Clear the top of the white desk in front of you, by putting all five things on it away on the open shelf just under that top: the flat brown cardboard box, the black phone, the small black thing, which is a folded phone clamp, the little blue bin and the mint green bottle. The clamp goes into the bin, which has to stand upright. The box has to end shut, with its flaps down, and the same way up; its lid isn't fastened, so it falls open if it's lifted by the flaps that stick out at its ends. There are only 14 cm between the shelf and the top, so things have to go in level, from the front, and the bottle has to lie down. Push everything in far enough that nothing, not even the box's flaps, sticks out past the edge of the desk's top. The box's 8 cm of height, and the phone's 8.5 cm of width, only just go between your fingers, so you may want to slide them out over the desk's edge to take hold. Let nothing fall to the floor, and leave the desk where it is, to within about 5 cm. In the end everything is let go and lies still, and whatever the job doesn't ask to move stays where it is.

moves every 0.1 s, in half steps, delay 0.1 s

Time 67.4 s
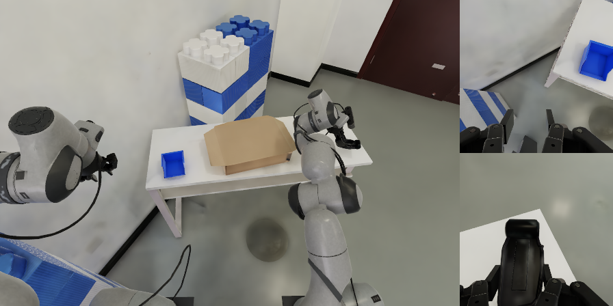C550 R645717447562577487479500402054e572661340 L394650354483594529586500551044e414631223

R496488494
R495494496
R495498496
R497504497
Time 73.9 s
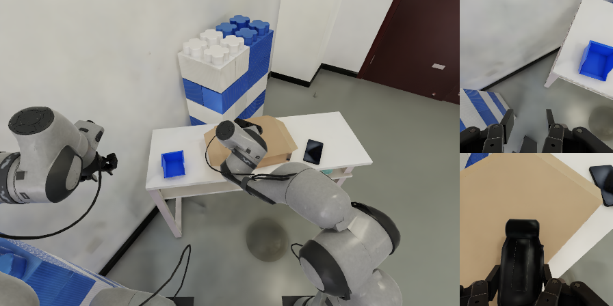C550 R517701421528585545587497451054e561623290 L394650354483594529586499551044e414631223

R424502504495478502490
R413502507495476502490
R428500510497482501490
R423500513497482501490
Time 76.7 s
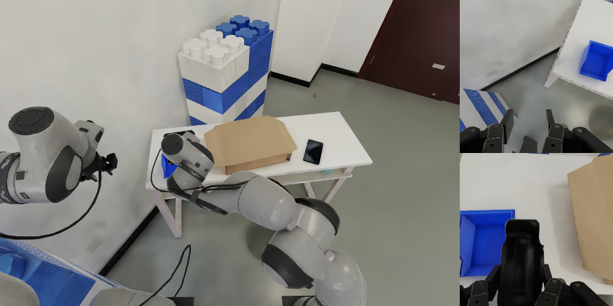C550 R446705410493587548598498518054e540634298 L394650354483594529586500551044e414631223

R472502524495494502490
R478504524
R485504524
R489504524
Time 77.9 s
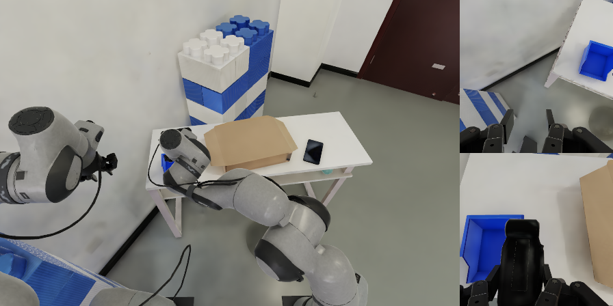C550 R442705413490588546598500521054e537637301 L394650354483594529586500551044e414631223

R503500497
R505502498
R505502498
R505502498
R505502498
R505502498
R505502498
R503502497
R503500497
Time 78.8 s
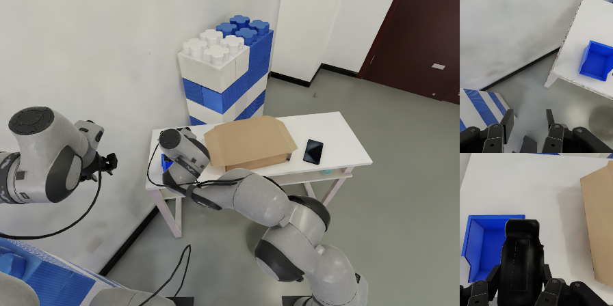C550 R442705413490588546598500521054e536637301 L394650354483594529586500551044e414631223

hold
hold
R503496499
R501496498
R501496498
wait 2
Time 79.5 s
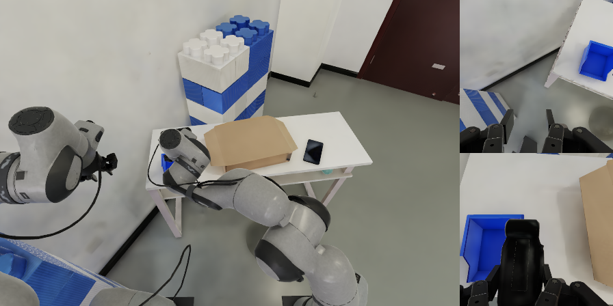C550 R442705413491589546598500521054e537637301 L394650354483594529586500551044e414631223

hold
hold
hold
hold
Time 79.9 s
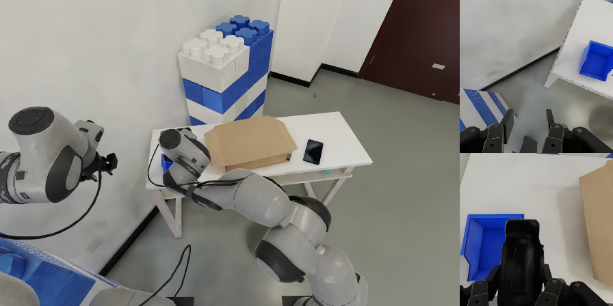C550 R442705412491589546598500521054e537637301 L394650354483594529586500551044e414631223

R478508501
R458516500
R439522499
R425528502
R418532509
R419536513
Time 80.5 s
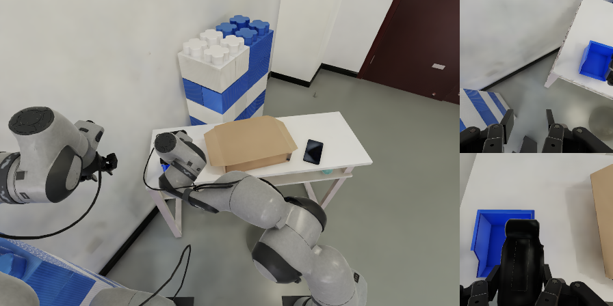C550 R436707410490588546597500523054e534639301 L394650354483594529586500551044e414631223

R436544519
R451552525
R468560529
R476566530
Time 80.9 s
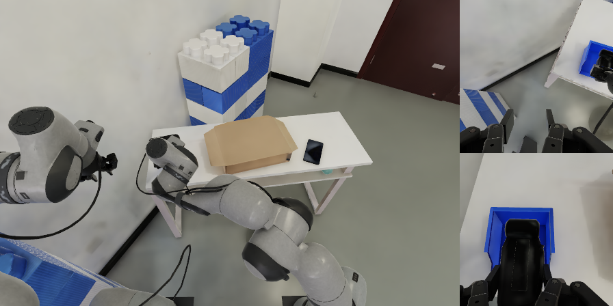C550 R429713410490588546597499523054e529645303 L394650354483594529586500551044e414631223

R480564531
R482558532
R483548530
R483540528
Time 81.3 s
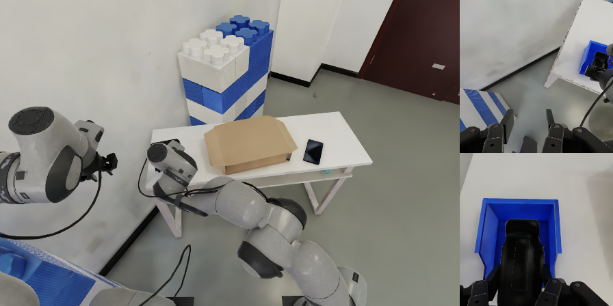C550 R428722411491589545597498522054e526648305 L394650354483594529586500551044e414631223

R484532526
R485528524
R485524524
R486524522
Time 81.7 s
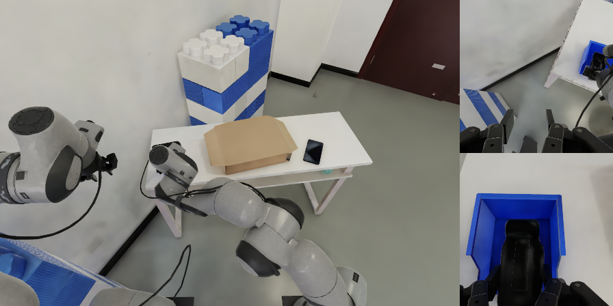C550 R428726413491589545597498522054e525650306 L394650354483594529586500551044e414631223

R486524522
R486524522
R486520521
R486516521
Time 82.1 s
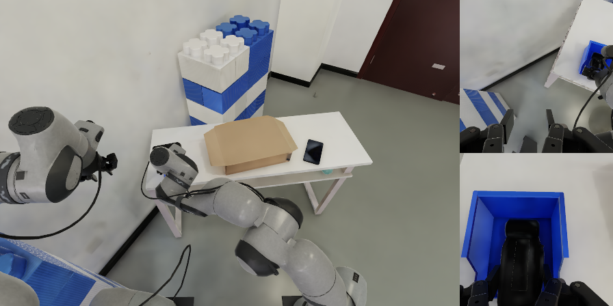C550 R428728413491589545597499522054e525651307 L394650354483594529586500551044e414631223

R487516519
R489516519
R489516519
R489516519
R488516515
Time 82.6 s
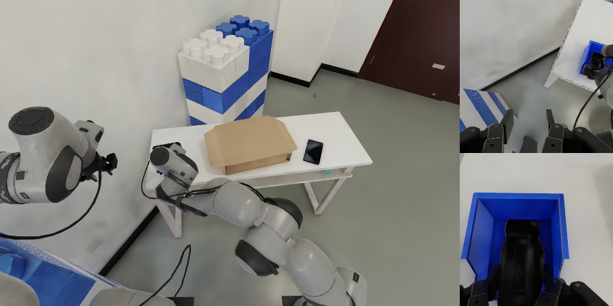C550 R428728414491588546598499522054e524652307 L394650354483594529586500551044e414631223

R490512511
R492508504
R496508499
R499506496
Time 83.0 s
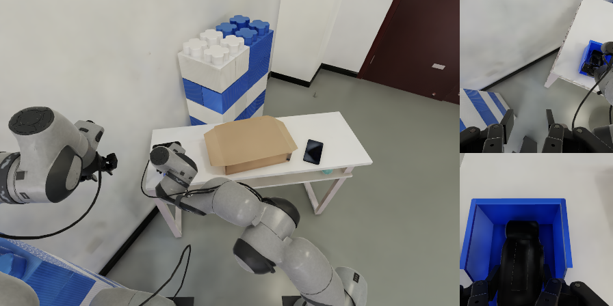C550 R426729416490588547598500521055e523654309 L394650354483594529586500551044e414631223

R501506492
R503506492
R503506492
R503506492498500499514
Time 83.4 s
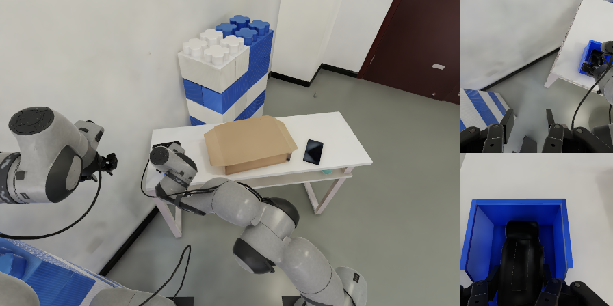C550 R426729417490588547598500521054e523655309 L394650354483594529586500551044e414631223

R503504492498500499510
R502502494498500499510
R502496494
R502478494
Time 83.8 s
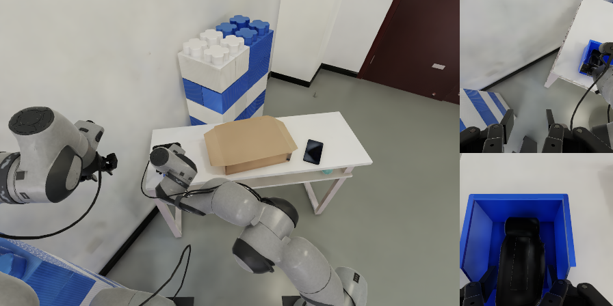C550 R426732416490588546598500521065e523655309 L394650354483594529586500551044e414631223

R503462491
R507440481
R511424470
R521416461504500499500
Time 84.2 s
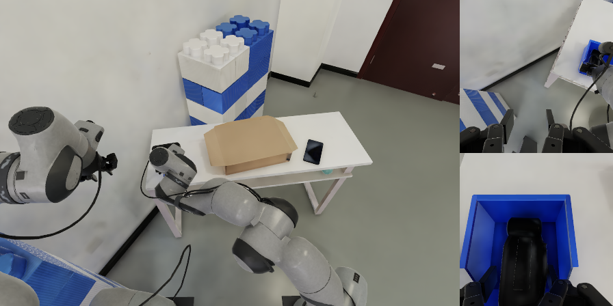C550 R425730416490588546598501521065e523655309 L394650354483594529586500551044e414631223

R530416453511500500500
R545432452523502500500
R558450453533502503500
R569466455542502507500
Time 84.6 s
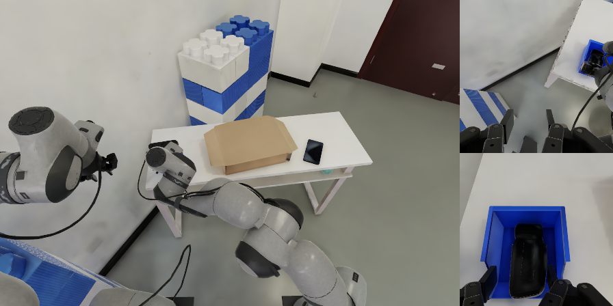C550 R425721414488584552598501521065e525649305 L394650354483594529586500551044e414631223

R577478451544500507500
R584482450545500510500
R586484446543500511500
R571484451526500510500
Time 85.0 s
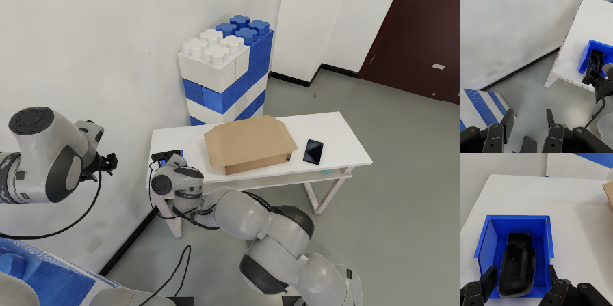C550 R430718412487567573598498520065e527641295 L394650354483594529586500551044e414631223

R564492453526500510460
R555494460526500510460
R548494468524498509461
R538504471518498509471
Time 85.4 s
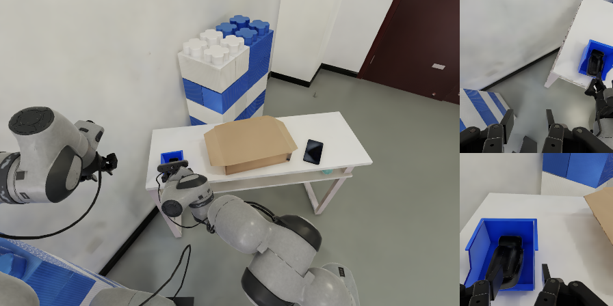C550 R436718408485552584598498519047e528638287 L394650354483594529586500551044e414631223

R530506477514498507480
R525510484512500507490
R522514487513500505500
R521514489516500504500
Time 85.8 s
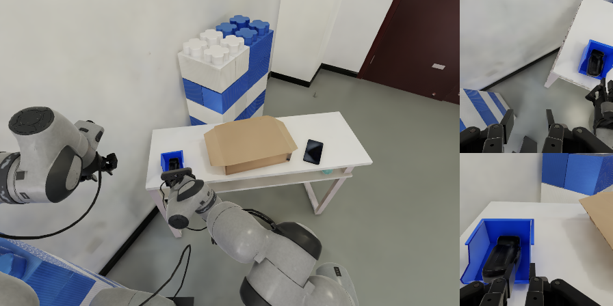C550 R438719406482545588598499520022e527638283 L394650354483594529586500551044e414631223

R522510491514500503500
R522504493510502502500
R521496495
R522490497
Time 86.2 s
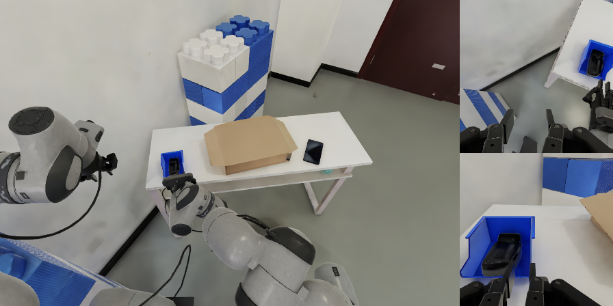C550 R438723405481538591598499521022e523640281 L394650354483594529586500551044e414631223

R522488497
R522486497
R520488497
R519490494
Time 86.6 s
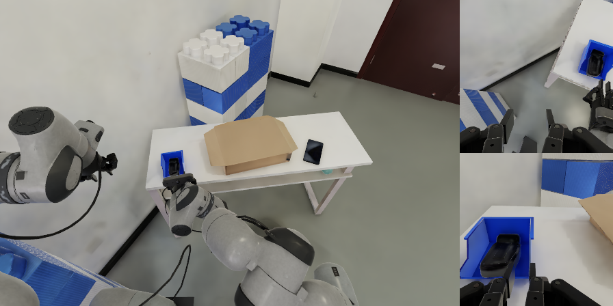C550 R438722405482537591598499520022e523640280 L394650354483594529586500551044e414631223

R516494491
R512496491
R509496493
R504496495
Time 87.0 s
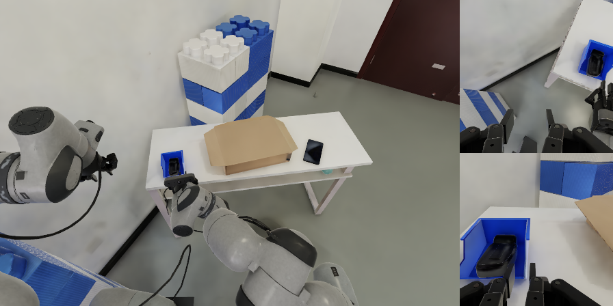C550 R440722404482537591598499520022e524639279 L394650354483594529586500551044e414631223

hold
hold
hold
R497502503
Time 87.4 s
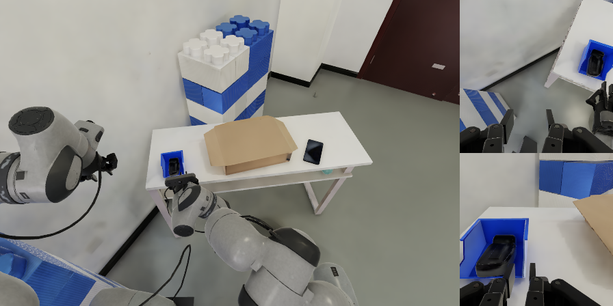C550 R441721404482537591598500519022e525638279 L394650354483594529586500551044e414631223

R497502503
R497502503
R497502503
R497502503
R497502503
R497502503
R497502503
R499502504
R499502504
R499502504
R493508514
R489516524499502502500
R484522539
R480526548
